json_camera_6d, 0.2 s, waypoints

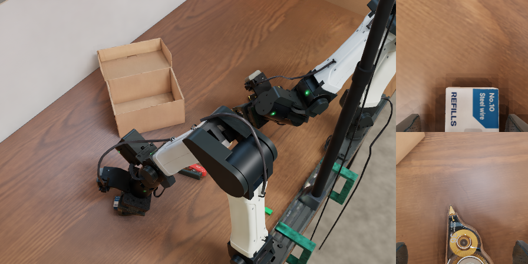R 128 -76 1180, -59 -18 79, 73 -53 42, 64. L -181 176 1066, -51 52 68, 5 -77 63, 53. Camera 956, 0 -63 -78
{"right": {"position": [0.128, -0.076, 1.180], "rotation": [-0.346, -0.826, -0.445, 0.732, -0.534, 0.422], "gripper": 0.064}, "left": {"position": [-0.181, 0.176, 1.066], "rotation": [-0.859, -0.359, -0.366, 0.053, -0.772, 0.633], "gripper": 0.053}}

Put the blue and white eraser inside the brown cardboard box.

{"right": {"position": [0.128, -0.074, 1.181], "rotation": [-0.348, -0.826, -0.443, 0.730, -0.535, 0.425], "gripper": 0.065}, "left": {"position": [-0.182, 0.174, 1.065], "rotation": [-0.857, -0.359, -0.369, 0.053, -0.774, 0.631], "gripper": 0.052}}
